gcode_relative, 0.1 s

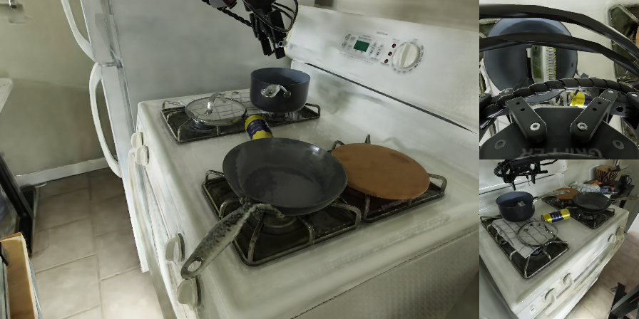R 748 181 190, 28 -21 -94, -35 -93 11, 83. Camera 234 -372 351, 51 68 -53, 81 -59 3

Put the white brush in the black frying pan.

G91 G1 X5.0 Y1.2 Z-5.0 A0.0 B0.0 C-0.1 S83.0
